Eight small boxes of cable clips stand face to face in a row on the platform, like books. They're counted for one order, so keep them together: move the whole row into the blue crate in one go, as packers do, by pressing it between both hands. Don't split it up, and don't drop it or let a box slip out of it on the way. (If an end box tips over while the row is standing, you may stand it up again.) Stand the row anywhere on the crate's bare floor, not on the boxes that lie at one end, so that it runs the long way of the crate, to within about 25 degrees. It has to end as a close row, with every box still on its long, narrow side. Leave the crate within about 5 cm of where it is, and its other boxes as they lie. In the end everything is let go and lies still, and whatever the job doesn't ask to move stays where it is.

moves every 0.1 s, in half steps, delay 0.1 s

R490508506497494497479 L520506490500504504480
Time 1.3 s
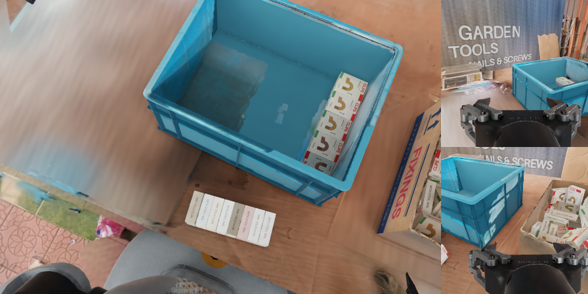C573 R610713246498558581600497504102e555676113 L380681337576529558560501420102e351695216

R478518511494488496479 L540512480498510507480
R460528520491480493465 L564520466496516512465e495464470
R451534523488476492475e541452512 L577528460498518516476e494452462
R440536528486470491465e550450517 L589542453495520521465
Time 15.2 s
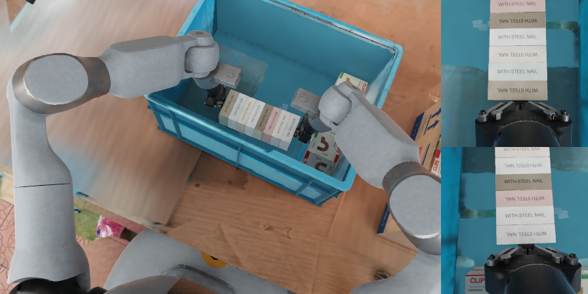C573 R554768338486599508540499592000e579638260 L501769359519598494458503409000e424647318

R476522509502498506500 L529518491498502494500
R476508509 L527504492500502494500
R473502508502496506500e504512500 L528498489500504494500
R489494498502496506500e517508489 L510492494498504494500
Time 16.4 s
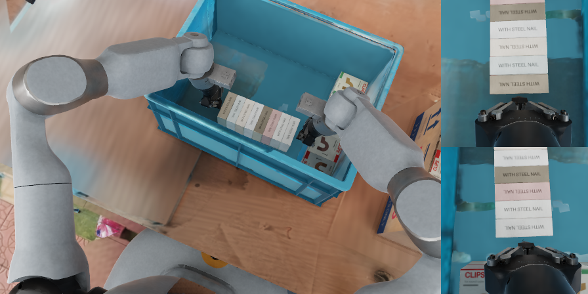C573 R557770337485599508539498592000e582641259 L498772361519598495457504410000e423649319

R498502494
R499502496
hold
R499476498 L500474500
R502450499 L498450501
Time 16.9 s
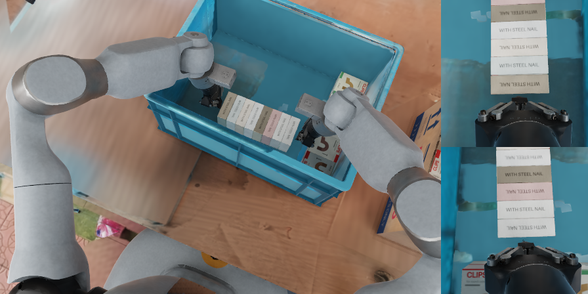C573 R557770336485599507539499592000e583640258 L498771361519598495457503410000e422648318

R503418503501500497514 L501418504500500500514
R501400504502502499510 L501402502500500500510
R500386504503500501528 L504388505502500499528
R502382506502500499522 L502384506502500499521
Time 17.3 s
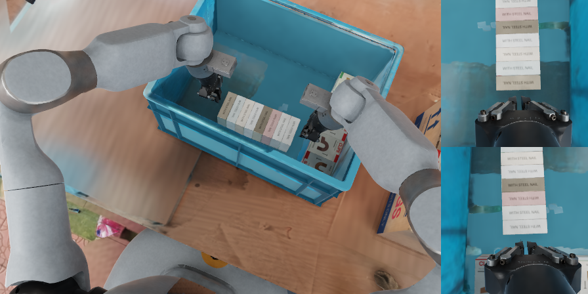C573 R557754335486599507539500592012e583631254 L497755361517598494457503410013e419640316

R504380505503500501535 L500384506500500496535
R506380504504500505524e505450457 L498384507500500494524
R511382502507500506535 L492386507499500492535
R513384501507500508525 L494386511498500490524
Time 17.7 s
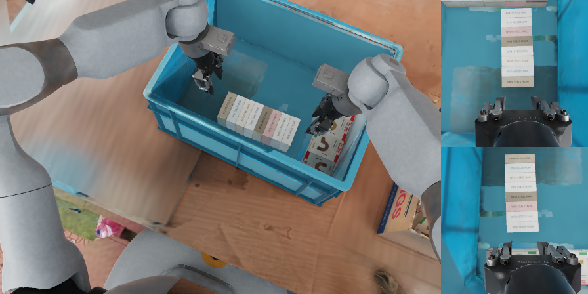C573 R559731335484598507539500592050e583620246 L496732361519598493456502410052e415630311

R514392499505500509536 L489392515498500490535
R518398502507500508525 L489398515498500490524
R521408505507500506525 L488412513498500490525e482484486
R521418505507502506514 L488424513499500492513
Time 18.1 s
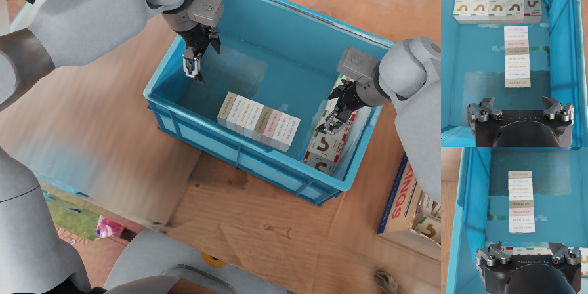C573 R561711333478597509538500592090e584614238 L493712363525596491456503410092e411624308

R514452508505502502508 L494458511500498496507
R507478508 L501484508
R500494504
R500496506
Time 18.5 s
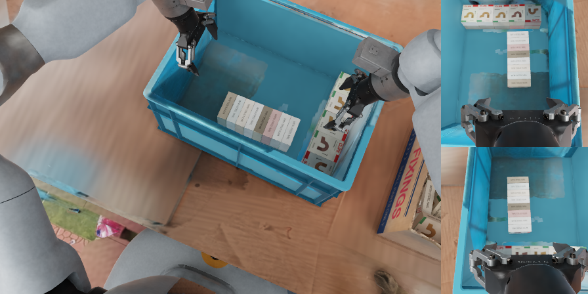C573 R563704333477597511539499592101e585612235 L492704364527596491457504410101e409622306

R500496506
R500496506
R500496504
R499498503
R501498502
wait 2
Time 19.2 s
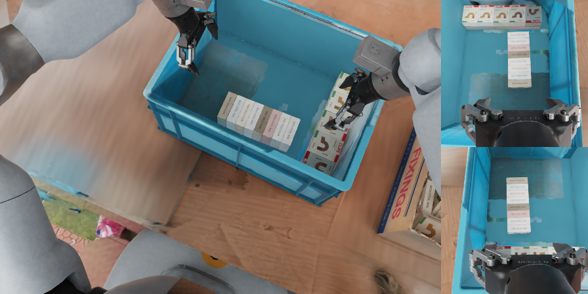C573 R563703333477596512539498592101e585612235 L492704364528596491457504410101e409622306

hold
hold
hold
hold
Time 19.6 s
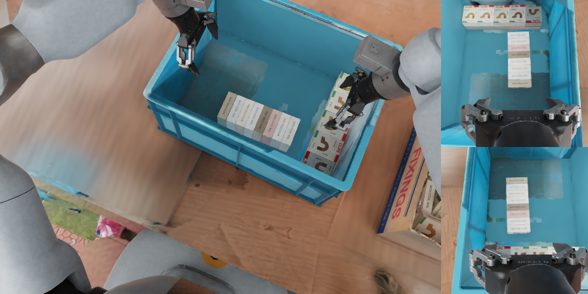C573 R563703333477596512539498592101e585612235 L492704364528596491457504410101e409622306

hold
hold
hold
hold
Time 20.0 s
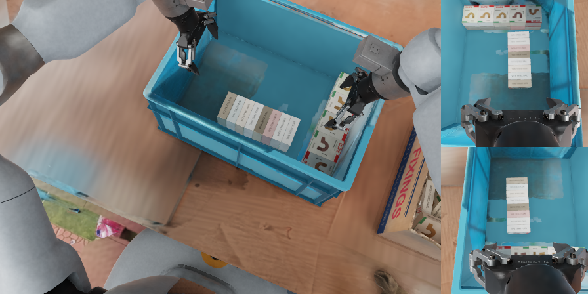C573 R563703333477596512539498592101e585612235 L492704364528596491457504410101e409622306

hold
hold
hold
hold
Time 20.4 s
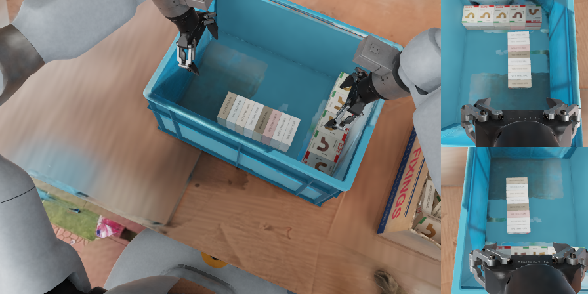C573 R563703333477596512539498592101e585612235 L492704364528596491457504410101e409622306

done
